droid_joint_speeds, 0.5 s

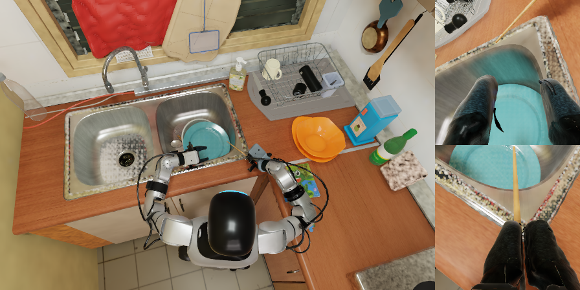R joints -38 -54 23 -19 44 58 21, 342 -86 61, 56 59 -58, 78 -61 13, 6. L joints -24 35 -9 11 -8 -10 -57, 342 89 64, 46 -84 -30, -82 -27 -51, 31. Camera -118 26 1010, 47 2 -88, 7 -100 2

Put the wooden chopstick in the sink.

[-0.49, 0.23, 0.49, 0.46, -0.29, -0.32, 0.56, 1.00, -0.45, 0.00, -0.16, 0.51, 0.00, -0.39, -0.46, 0.61]
